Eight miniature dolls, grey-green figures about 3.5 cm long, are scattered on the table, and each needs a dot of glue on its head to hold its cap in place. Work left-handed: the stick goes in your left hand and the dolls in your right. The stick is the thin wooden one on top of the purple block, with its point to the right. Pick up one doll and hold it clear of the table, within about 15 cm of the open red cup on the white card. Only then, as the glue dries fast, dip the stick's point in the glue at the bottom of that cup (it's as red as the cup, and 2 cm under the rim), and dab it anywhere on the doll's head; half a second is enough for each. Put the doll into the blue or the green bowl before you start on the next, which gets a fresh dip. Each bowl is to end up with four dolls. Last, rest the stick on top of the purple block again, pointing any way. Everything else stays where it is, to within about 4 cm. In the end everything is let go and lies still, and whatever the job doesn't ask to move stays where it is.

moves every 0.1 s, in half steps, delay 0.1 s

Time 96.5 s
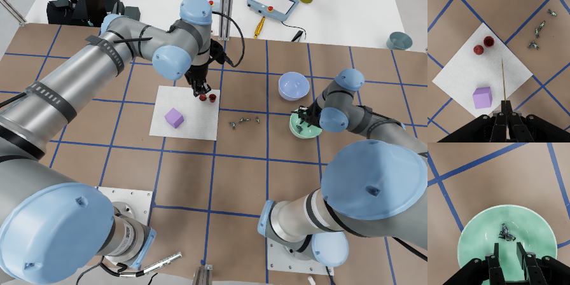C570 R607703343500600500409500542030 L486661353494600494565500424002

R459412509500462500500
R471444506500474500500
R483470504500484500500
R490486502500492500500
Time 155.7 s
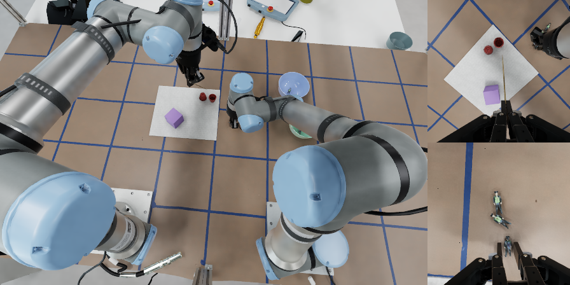C570 R525719350499600500504500400022 L480655360494600495565500424002

R501502499499500499479
R503500500499500499479
R503500500500500500479
R501500501
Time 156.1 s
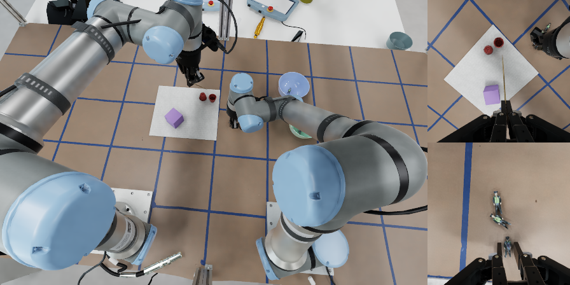C570 R525719350500600500504500400017 L480655360494600495565500424002

R500488500500500500488
R500478500500500500488
R500468500500500500488
R499456501
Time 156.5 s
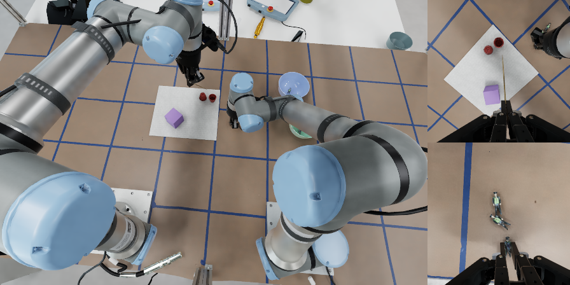C570 R526718350500600499504499400012 L480655360494600495565500424002

R499452501
R499462501500458500490
R499472501500416500490
R499482501501378501490
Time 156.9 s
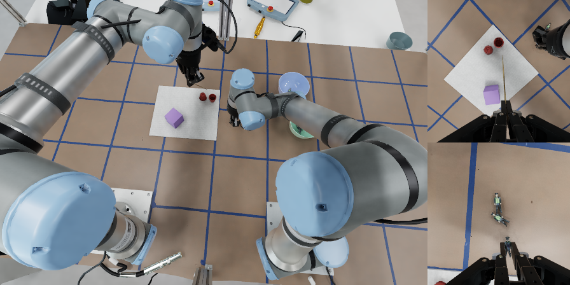C570 R526713350500600499509499400013 L480655360494600495565500424002

R499490501501352501490
R499494501501340501490
R500496500501332501490
R499496501501330501490
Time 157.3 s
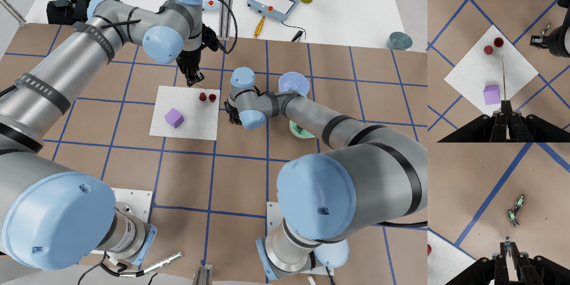C570 R526712350500600499568500427012 L480655360494600495565500424002

R499496501501328501490
R499496501501328501490
R499496501501328501490
R499496501501326501490
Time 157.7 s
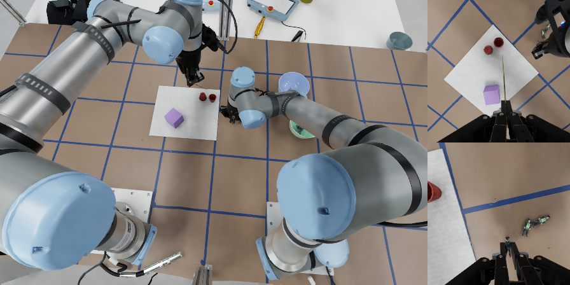C570 R526712350500600499598500480012 L480655360494600495565500424002

R499498501501326501490
R490492508512362505490 L503506505
R480484514520398510490 L506514508
R477482517525434514490 L508516510
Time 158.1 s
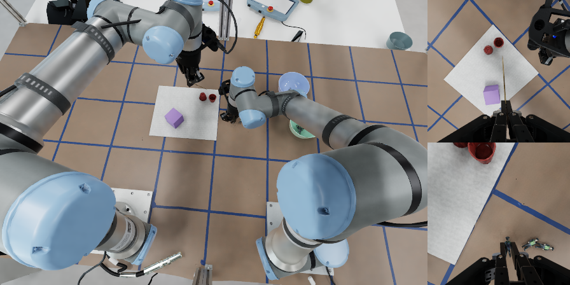C570 R525712351499600500589501546012 L481655360494600494565500424002

R471478520528456520490 L511522512500500503498
R469476520531468522490 L512524514
R470476519528476523490 L512522514
R469474520528478525490 L511522515
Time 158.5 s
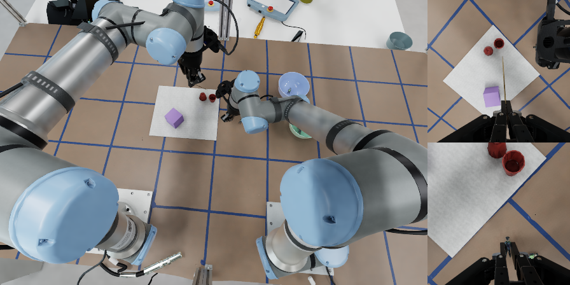C570 R522709353489599511575500567012 L482658361493600494565500424002

R467472522528480528490 L512524516
R469474520527482527490 L511522515
R467472522527482527490 L511524515
R466472520527480530490 L511524515
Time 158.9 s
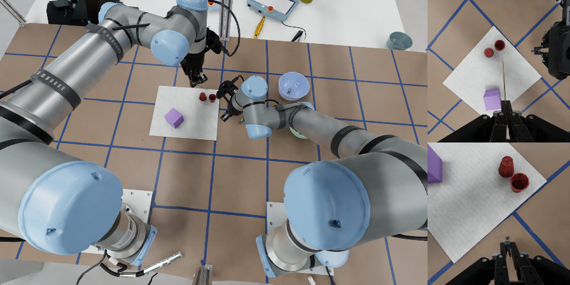C570 R518707356477595521569501573012 L483661363493600494565500424002

R469474520524482527490 L511522515
R466472520526480528490 L511524515
R466472520526480531490 L511524515499500501498
R468474517523482529490 L511522515
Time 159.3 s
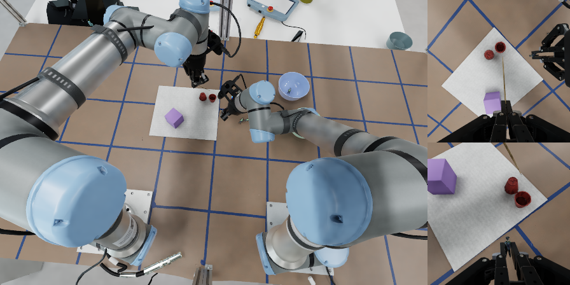C570 R514704358466590528564500577012 L484663364493600494565500424002

R467474519523480531490 L512524514
R467474519524480533490 L512526514
R468476517521482530490 L511524512
R468476517520480531490 L511524512
